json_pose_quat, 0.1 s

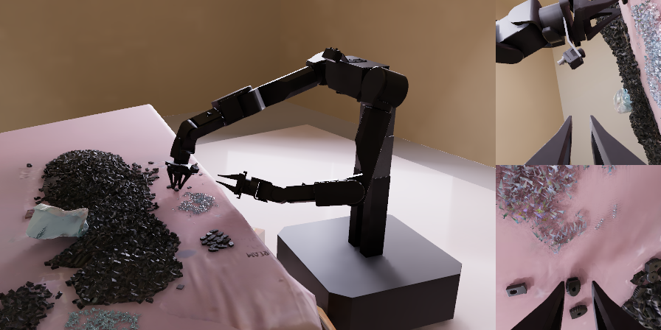R 651 -167 21, 25 12 -96, 91 32 28, 28. L 527 -7 94, 88 -41 26, 39 28 -88, 19. Camera 1043 1681 791, -33 -88 -34, -94 35 0
{"right": {"position": [0.651, -0.167, 0.021], "rotation": [0.070, 0.570, 0.809, 0.121], "gripper": 0.028}, "left": {"position": [0.527, -0.007, 0.094], "rotation": [0.559, -0.210, 0.572, -0.562], "gripper": 0.019}}

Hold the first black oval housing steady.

{"right": {"position": [0.650, -0.168, 0.019], "rotation": [0.065, 0.573, 0.808, 0.120]}}
